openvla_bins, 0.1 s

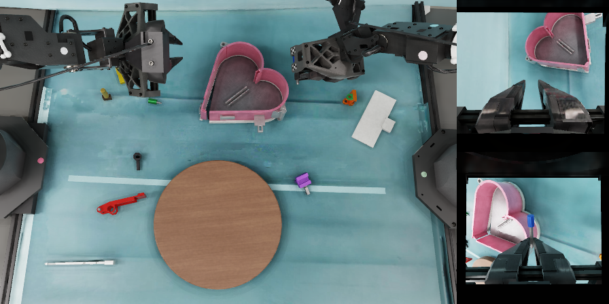R 145 -156 814, -52 11 85, 86 0 52, 5. L -93 -184 739, 66 -18 73, -1 97 25, 21. Camera 815, 4 -27 -96

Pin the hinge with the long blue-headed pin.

122 135 121 137 117 127 0 134 133 123 117 118 132 77
